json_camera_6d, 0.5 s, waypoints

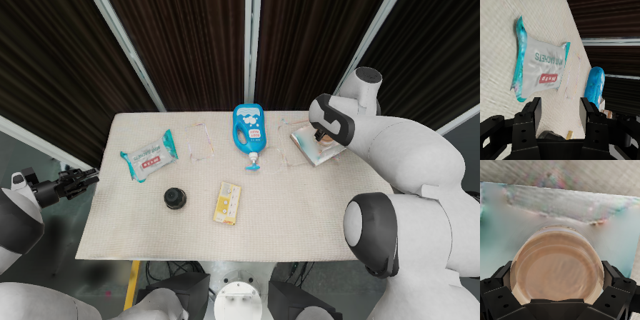R 341 -106 936, 0 37 93, -82 54 -22, 80. L -496 56 798, 67 -36 65, 36 -61 -71, 40. Camera 908, 0 -37 -93
{"right": {"position": [0.341, -0.106, 0.936], "rotation": [0.579, 0.758, -0.301, -0.815, 0.536, -0.219], "gripper": 0.080}, "left": {"position": [-0.496, 0.056, 0.798], "rotation": [-0.644, -0.711, 0.281, 0.361, -0.607, -0.708], "gripper": 0.040}}

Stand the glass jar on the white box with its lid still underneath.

{"right": {"position": [0.342, -0.106, 0.936], "rotation": [0.579, 0.756, -0.304, -0.815, 0.538, -0.214], "gripper": 0.085}, "left": {"position": [-0.496, 0.056, 0.798], "rotation": [-0.645, -0.711, 0.281, 0.361, -0.607, -0.708], "gripper": 0.040}}
